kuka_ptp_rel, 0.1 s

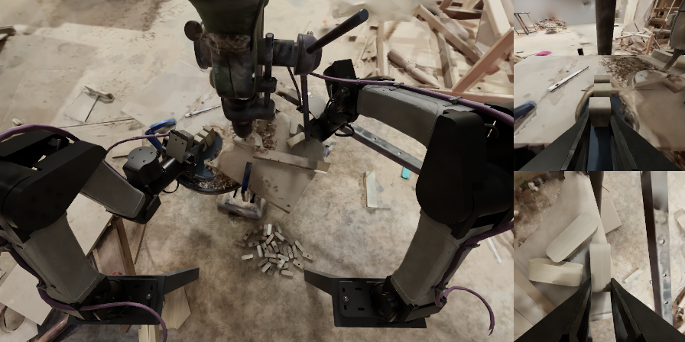R joints 13 125 88 -39 -6 -30, 444 -192 20, 20 16 -97, 68 -74 2, 24. L joints -16 123 26 76 14 5, 390 158 28, 81 -47 -35, -51 -86 -1, 22. Camera 96 -15 612, 35 0 -94, 1 -100 1

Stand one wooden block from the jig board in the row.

R: GRIP(23.0)
L: PTP_REL {A1 -0.02, A2 0.03, A3 -0.02, A4 0.07, A5 -0.01, A6 -0.01}
L: GRIP(11.3)
